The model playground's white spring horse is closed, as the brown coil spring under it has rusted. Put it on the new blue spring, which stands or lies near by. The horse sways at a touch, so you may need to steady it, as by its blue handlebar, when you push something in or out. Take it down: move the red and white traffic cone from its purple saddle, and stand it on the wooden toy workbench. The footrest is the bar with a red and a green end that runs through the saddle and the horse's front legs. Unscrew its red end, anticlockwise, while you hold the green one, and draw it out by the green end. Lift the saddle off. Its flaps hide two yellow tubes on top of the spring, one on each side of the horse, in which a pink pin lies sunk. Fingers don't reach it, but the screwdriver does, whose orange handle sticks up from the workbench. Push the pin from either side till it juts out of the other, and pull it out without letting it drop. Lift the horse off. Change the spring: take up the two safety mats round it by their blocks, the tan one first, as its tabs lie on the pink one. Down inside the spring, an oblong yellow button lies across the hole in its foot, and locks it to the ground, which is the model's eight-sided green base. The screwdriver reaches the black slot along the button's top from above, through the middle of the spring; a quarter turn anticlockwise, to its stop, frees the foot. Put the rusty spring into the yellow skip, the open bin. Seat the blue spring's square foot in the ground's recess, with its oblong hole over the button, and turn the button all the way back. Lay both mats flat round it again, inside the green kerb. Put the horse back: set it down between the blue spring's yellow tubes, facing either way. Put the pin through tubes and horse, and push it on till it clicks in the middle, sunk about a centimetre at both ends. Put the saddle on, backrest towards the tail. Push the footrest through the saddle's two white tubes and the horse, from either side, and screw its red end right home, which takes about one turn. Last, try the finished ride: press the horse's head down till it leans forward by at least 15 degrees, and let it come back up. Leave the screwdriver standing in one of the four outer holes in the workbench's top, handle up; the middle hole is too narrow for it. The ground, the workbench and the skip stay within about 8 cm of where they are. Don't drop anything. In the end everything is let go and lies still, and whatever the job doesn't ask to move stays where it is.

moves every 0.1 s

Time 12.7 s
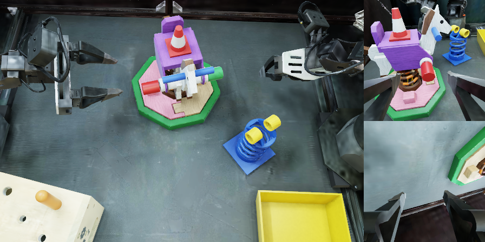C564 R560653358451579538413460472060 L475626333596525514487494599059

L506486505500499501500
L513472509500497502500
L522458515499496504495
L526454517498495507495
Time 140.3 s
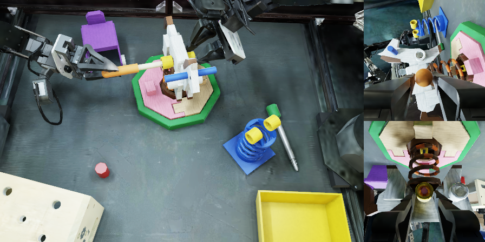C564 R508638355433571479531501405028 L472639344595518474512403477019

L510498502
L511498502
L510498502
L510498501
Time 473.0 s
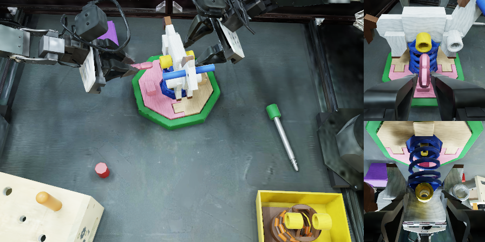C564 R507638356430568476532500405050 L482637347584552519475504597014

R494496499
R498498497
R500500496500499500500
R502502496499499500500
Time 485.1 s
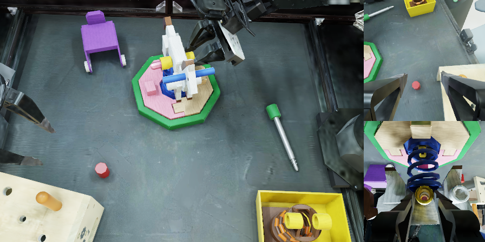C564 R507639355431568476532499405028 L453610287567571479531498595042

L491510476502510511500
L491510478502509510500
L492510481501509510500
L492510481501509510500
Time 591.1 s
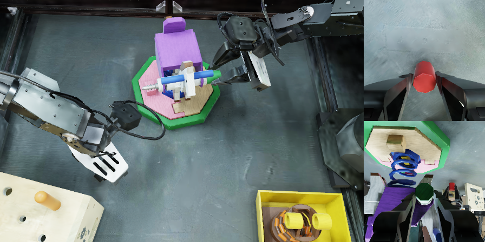C564 R520640344429569485528508404026 L463667297504600497423505564027

L495471508498493494473
L494481509498491493490
L490494510498491495490
L488501510498491496490
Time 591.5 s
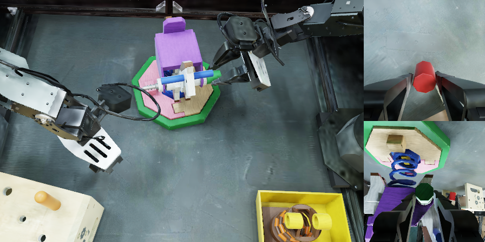C564 R520640344429569485528508404026 L466654297521598494422520559027

L489502511498492496490
L489504511498492497490
L488506511498491497490
L489506511498491497490
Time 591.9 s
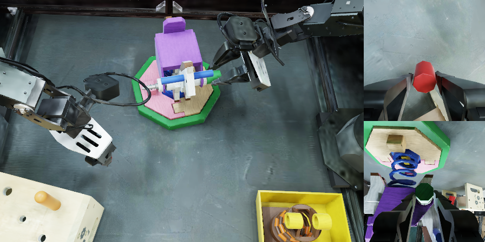C564 R520640344429569485528508404026 L467649299534594493421532553027

L489506511498492496490
L490506513497490494490
L490507516496488491490
L491506517494486489490
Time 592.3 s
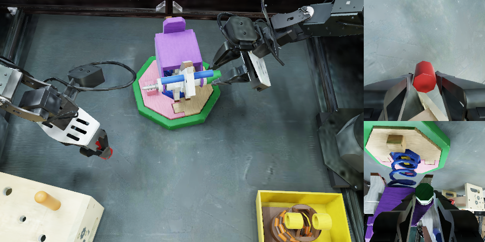C564 R520640344429569485528508404026 L468644301550586492424548543027

L490507517494486489490
L490509517494486489490
L491510517493487489490
L492511518493487490490
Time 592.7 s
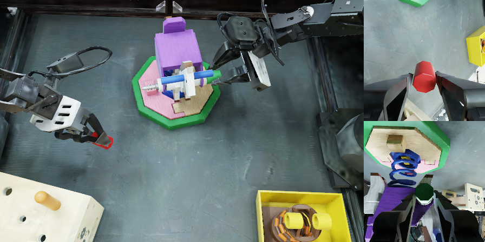C564 R520640344429569485528508404026 L469640304567574492431566530027

L492512518492486490490
L492512517492486490490
L492513518491486490490
L493514519491487490490
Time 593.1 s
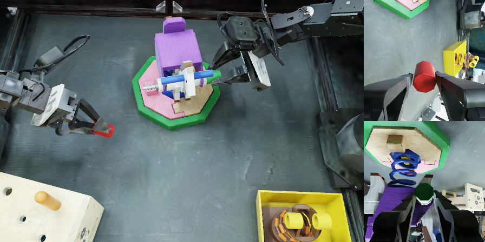C564 R520640344429569485528508404026 L470635310584555496446583510027

L493515520490487490490
L493516520490487491490
L493516520490488491490
L494517520489488491490
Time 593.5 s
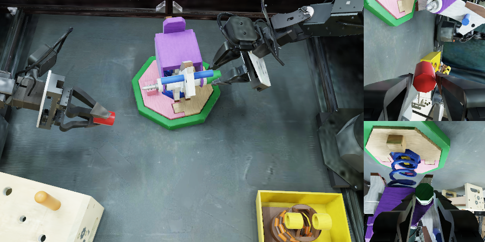C564 R520640344429569485528508404026 L470631314593538501462593495027

L494518521489488491490
L494520522488488492490
L494519522487488492490
L494520524486488492490
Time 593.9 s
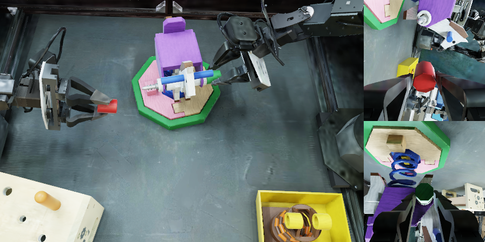C564 R520640344429569485528508404026 L471628320598516508486596476027

L494521524486489492490
L496524526486489492490
L498526526486490493490
L499527524487491494490
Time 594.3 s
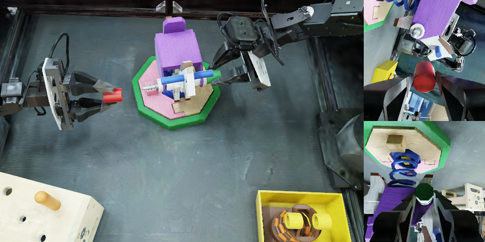C564 R520640344429569485528508404026 L473629327599501515505591460027

L499527522489492496490
L499525519491494498490
L500523516494495501490
L500522513496496504490
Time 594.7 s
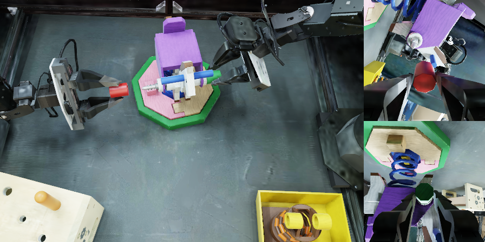C564 R520640344429569485528508404026 L476630331598493519516587452027

L500522511497496505490
L500523511496496505490
L500523511496496505490
L499523510497497505490
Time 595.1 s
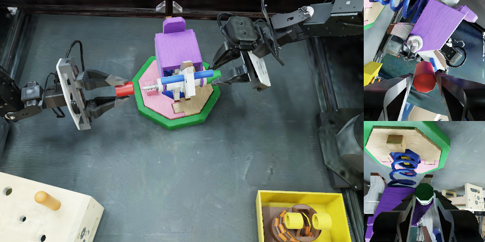C564 R520640344429569485528508404026 L478631332598491520518585451027

L496522509497497506490
L494521509498497507490
L492520508498497507490
L492520508498497507490
L492520508498497507490
L492520507498497507490
L492520507498497507490
L492520507498497507490
L494518507498497506490
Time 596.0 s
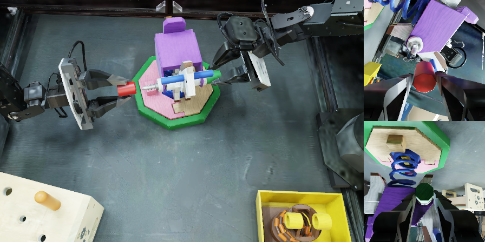C564 R520640344429569485528508404026 L479632332598491520518585451027

L496517508498497506490
L497517508498497506490
L497518509498497506490
L497517508498497506490
